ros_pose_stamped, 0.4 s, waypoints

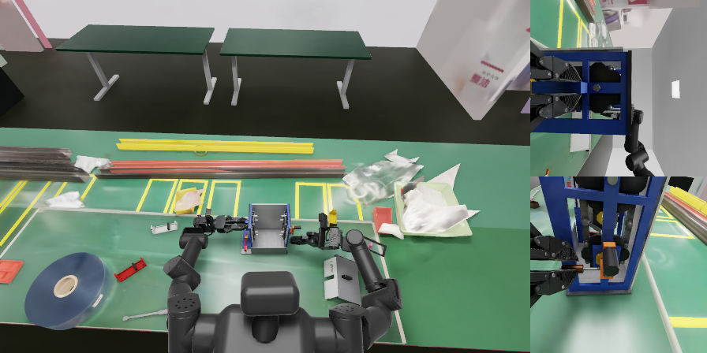R 475 -132 113, 23 70 -67, 4 -70 -72, 14. L 524 113 192, 5 -100 5, -100 -5 0, 18. Camera -105 0 1324, 64 2 -77, 4 -100 1
right_pose: {position: {x: 0.4754, y: -0.1321, z: 0.1134}, orientation: {x: -0.914, y: 0.028, z: -0.113, w: 0.389}}
right_gripper: {position: 0.0139}
left_pose: {position: {x: 0.5237, y: 0.1134, z: 0.1925}, orientation: {x: 0.500, y: -0.476, z: 0.524, w: 0.500}}
left_gripper: {position: 0.0181}

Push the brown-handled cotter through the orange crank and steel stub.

right_pose: {position: {x: 0.4789, y: -0.1334, z: 0.1134}, orientation: {x: -0.914, y: 0.029, z: -0.114, w: 0.388}}
right_gripper: {position: 0.0000}
left_pose: {position: {x: 0.5188, y: 0.1128, z: 0.1828}, orientation: {x: 0.508, y: -0.475, z: 0.515, w: 0.502}}
left_gripper: {position: 0.0040}
